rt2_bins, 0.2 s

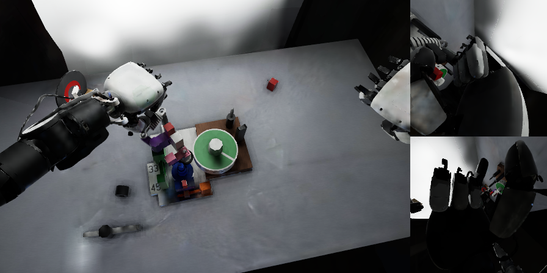R 421 -340 219, 19 19 -96, -82 -51 -26, 35, tips 43 104 69, 46 44 74, 27 74 4, 40 74 -9, 51 73 -27. L 541 93 118, -21 -47 -86, 73 -66 18, 12, tips 36 -92 67, 35 -52 68, 12 -75 5, 24 -77 -10, 38 -77 -26. Camera 224 18 640, 42 -7 -90, -16 -99 0

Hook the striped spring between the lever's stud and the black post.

0 128 128 128 128 128 128 149 128 128 128 128 128 128 128 128 128 128 128 128 128 128 128 128 128 127 139 137 128 255 128 128 128 128 128 128 128 128 128 128 128 128 128 128 128
